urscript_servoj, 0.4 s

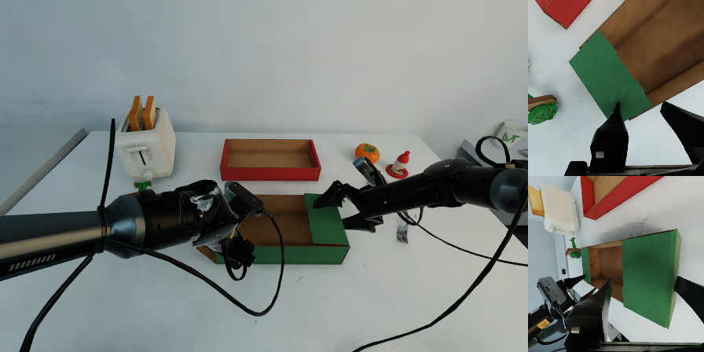R joints 2 94 -52 60 49 -32, 328 -138 106, 24 66 -71, -3 -73 -68, 99. L joints -47 90 -56 23 47 -24, 265 99 85, 35 2 -94, -58 -78 -23, 66. Camera 15 32 512, 73 -2 -68, -1 -100 2
servoj([0.0417, 1.6329, -0.9079, 1.0451, 0.8537, -0.5548]) # right
rq_move(1) # right
servoj([-0.8145, 1.5788, -0.9780, 0.3967, 0.8283, -0.4269]) # left
rq_move(88) # left

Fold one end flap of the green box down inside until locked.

servoj([-0.0603, 1.6947, -0.8734, 1.1816, 0.9686, -0.7561]) # right
rq_move(95) # right
servoj([-0.8201, 1.5863, -0.9993, 0.3862, 0.8548, -0.4230]) # left
rq_move(89) # left
